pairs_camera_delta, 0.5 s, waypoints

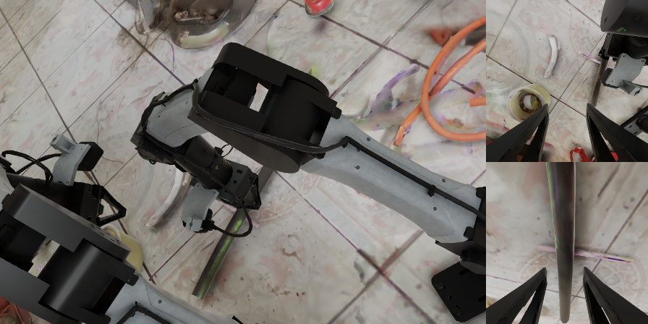R 2 67 878, 50 51 71, -71 -23 66, 52. L -226 79 808, 57 20 79, 81 2 -59, 55. Camera 702, -49 -48 -73

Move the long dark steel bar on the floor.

R: position x=+5 y=+4 z=+10 rotation rx=+0.5 ry=-0.8 rz=+0.8 grip=-1 | L: position x=+0 y=+0 z=+0 grip=-1
